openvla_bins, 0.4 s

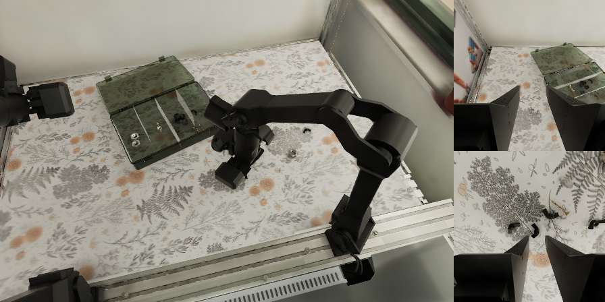R 48 47 768, 1 54 84, 58 -69 43, 21. L -390 -97 578, -16 -25 95, 98 -17 12, 35. Camera 716, 0 -54 -84

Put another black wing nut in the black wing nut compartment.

128 132 136 128 128 128 67 128 128 128 128 128 128 104
